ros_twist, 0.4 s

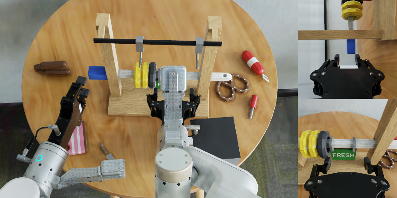R 562 -22 75, 86 -3 -51, -3 -100 1, 67. L 557 165 106, 96 -27 -7, -7 2 -100, 36. Camera 150 3 877, 45 3 -89, 2 -100 -2

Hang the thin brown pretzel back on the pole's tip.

right_twist: {linear: {x: -0.010, y: -0.251, z: 0.036}, angular: {x: -0.34, y: 0.15, z: 0.14}}
right_gripper: {position: 0.066}
left_twist: {linear: {x: -0.057, y: 0.067, z: 0.066}, angular: {x: 0.06, y: 0.22, z: 0.04}}
left_gripper: {position: 0.037}
